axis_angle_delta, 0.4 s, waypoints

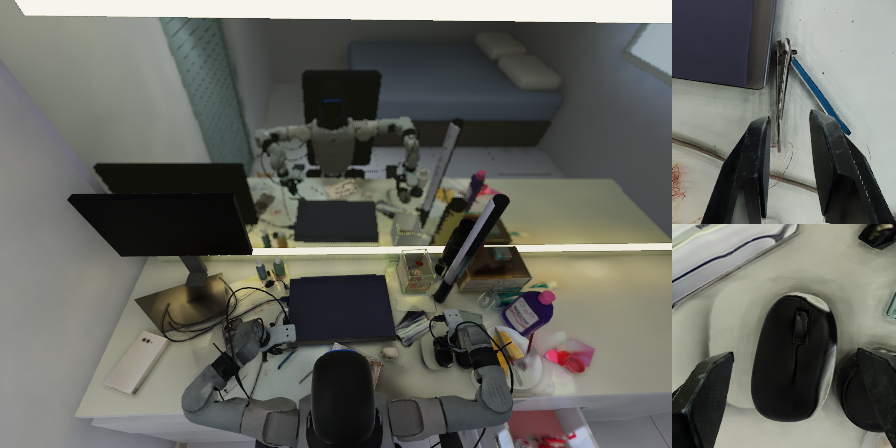R 218 -342 50, 25 3 -97, 4 -100 -2, 69. L 217 180 46, 4 -35 -94, -99 -15 2, 19. Camera -88 33 995, 65 -3 -76, -3 -100 2

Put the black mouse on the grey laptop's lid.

right position: 0.0 -0.1 -2.6; rotation: -0.98 0.11 0.15 0.9; gripper: 6.8
left position: 0.0 0.0 0.0; rotation: 0.53 -0.85 -0.01 0.1; gripper: 1.8
